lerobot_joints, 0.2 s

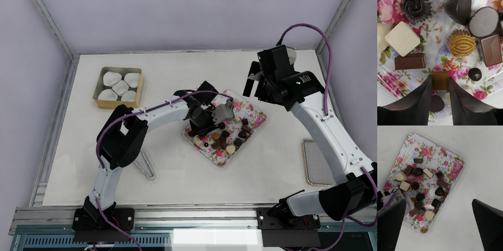R joints 22 79 86 -57 20 32, 327 -216 258, 68 -9 -72, -24 -96 -11, 87. L joints -44 122 92 -38 14 31, 315 -35 25, 8 -41 -91, -98 -20 0, 21. Camera -171 0 948, 49 2 -87, 0 -100 -2
{"right_j1.pos": 22.4, "right_j2.pos": 79.0, "right_j3.pos": 85.6, "right_j4.pos": -56.9, "right_j5.pos": 20.4, "right_j6.pos": 31.6, "right_grip.pos": 100, "left_j1.pos": -44.4, "left_j2.pos": 122.5, "left_j3.pos": 91.7, "left_j4.pos": -37.9, "left_j5.pos": 14.3, "left_j6.pos": 31.1, "left_grip.pos": 25}

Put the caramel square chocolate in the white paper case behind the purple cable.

{"right_j1.pos": 22.4, "right_j2.pos": 79.0, "right_j3.pos": 85.6, "right_j4.pos": -56.9, "right_j5.pos": 20.4, "right_j6.pos": 31.6, "right_grip.pos": 100, "left_j1.pos": -44.1, "left_j2.pos": 121.2, "left_j3.pos": 91.0, "left_j4.pos": -37.6, "left_j5.pos": 14.4, "left_j6.pos": 30.9, "left_grip.pos": 18}
